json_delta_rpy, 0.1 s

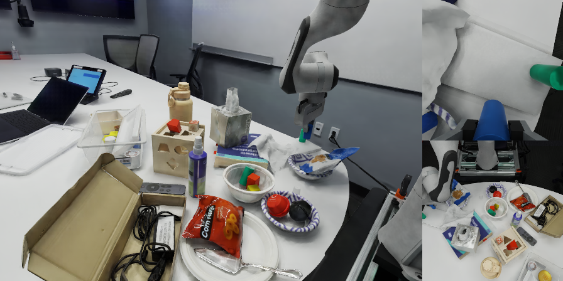R 409 -327 113, -14 -3 -99, 4 -100 3, 26. Camera 81 568 459, 62 -64 -44, -70 -71 6

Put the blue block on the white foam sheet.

{"arm": {"position": {"x": -0.9, "y": -6.8, "z": -4.2}, "rotation": {"roll": -0.1, "pitch": 0.2, "yaw": -0.1}, "grip": 0.25}}
